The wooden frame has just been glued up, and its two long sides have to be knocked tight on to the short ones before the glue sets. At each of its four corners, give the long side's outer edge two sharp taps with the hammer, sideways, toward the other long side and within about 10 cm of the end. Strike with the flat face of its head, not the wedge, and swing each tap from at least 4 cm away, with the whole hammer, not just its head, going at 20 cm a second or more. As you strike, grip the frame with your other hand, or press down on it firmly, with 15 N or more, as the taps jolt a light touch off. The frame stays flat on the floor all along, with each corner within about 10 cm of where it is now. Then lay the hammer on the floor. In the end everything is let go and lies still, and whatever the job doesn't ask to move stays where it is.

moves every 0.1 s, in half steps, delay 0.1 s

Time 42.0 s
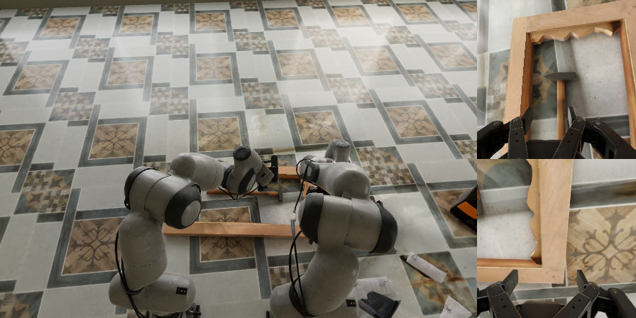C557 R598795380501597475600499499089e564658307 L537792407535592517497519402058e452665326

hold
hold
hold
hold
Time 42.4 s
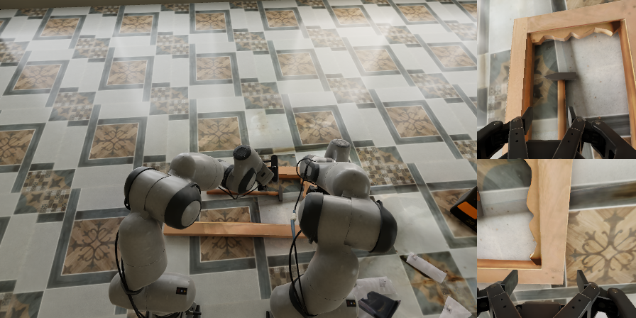C557 R598795380501597475600499499089e564658308 L537791407535592517497519402058e452665326

hold
hold
hold
hold
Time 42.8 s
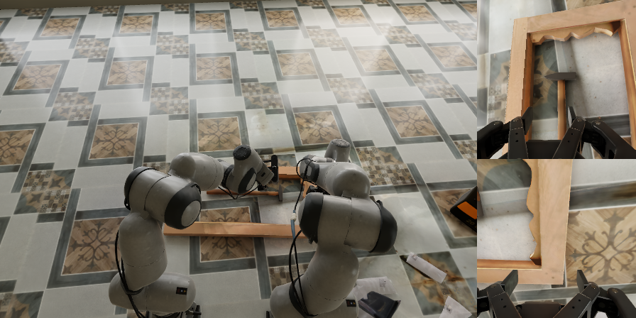C557 R598795380501597475600499499089e564658308 L537791407535592517497519402058e452665326

hold
hold
hold
hold
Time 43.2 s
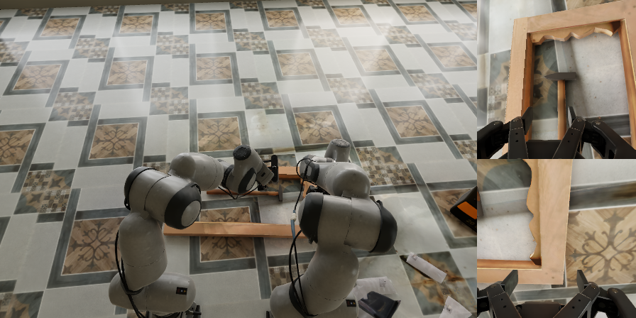C557 R598795380501597475600499499089e564658308 L537791407535592517497519402058e452665326

hold
hold
hold
hold
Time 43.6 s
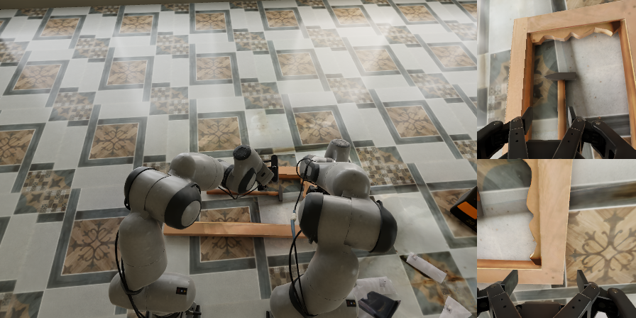C557 R598795380501597475600499499089e564658308 L537791407535592517497519402058e452665326

done
